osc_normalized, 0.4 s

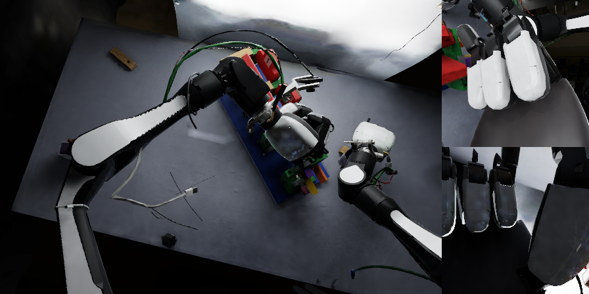R 480 -241 26, 16 39 -91, -91 42 2, 42, tips 43 107 72, 47 39 78, 26 78 11, 41 75 -2, 54 74 -18. L 461 -96 210, 27 -30 -91, -75 -66 0, 49, tips 38 -108 77, 39 -33 80, 23 -72 15, 36 -75 1, 52 -72 -12. Camera 174 47 985, 24 6 -97, 25 -97 0

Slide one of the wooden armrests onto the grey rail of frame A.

[0.002, 0.003, -0.058, -0.009, -0.010, 0.001, 0.34, 0.002, -0.014, -0.003, 0.000, 0.016, -0.004, 0.000, 0.000, 0.000, 0.000, 0.000, 0.000, 0.000, 0.000, 0.000, 0.000, 0.001, 0.001, 0.013, -0.004, -0.005, -0.17, 0.000, 0.000, 0.000, 0.000, 0.000, 0.000, 0.000, 0.000, 0.000, 0.000, 0.000, 0.000, 0.000, 0.000, 0.000]
